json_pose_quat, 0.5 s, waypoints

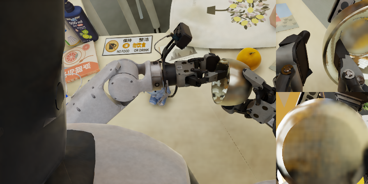R 339 -191 230, 55 79 28, -10 39 -92, 109. L 388 -164 212, 20 -96 -18, -87 -26 43, 28. Camera 5 -181 852, 43 30 -85, 14 -95 -27
{"right": {"position": [0.339, -0.191, 0.230], "rotation": [0.791, -0.539, 0.263, -0.119], "gripper": 0.109}, "left": {"position": [0.388, -0.164, 0.212], "rotation": [0.507, 0.687, -0.340, 0.394], "gripper": 0.028}}

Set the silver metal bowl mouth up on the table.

{"right": {"position": [0.340, -0.192, 0.230], "rotation": [0.790, -0.539, 0.264, -0.120], "gripper": 0.074}, "left": {"position": [0.386, -0.166, 0.213], "rotation": [0.510, 0.685, -0.341, 0.394], "gripper": 0.000}}
